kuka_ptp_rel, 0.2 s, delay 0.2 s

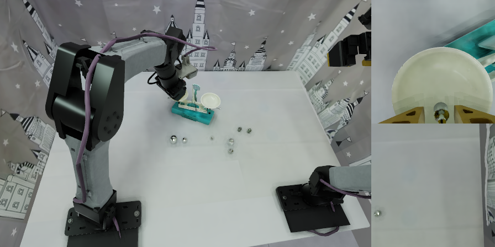R joints -14 76 96 -83 -5 -10, 272 -359 313, 46 -2 -89, -3 -100 0, 94. L joints -29 114 90 -52 7 23, 374 85 94, 16 -22 -96, -79 -61 0, 21. Camera -73 127 626, 51 -11 -85, -11 -99 6

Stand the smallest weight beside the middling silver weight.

L: PTP_REL {A1 0.10, A2 0.00, A3 -0.01, A4 0.13, A5 -0.09, A6 -0.01}
L: GRIP(0.0)
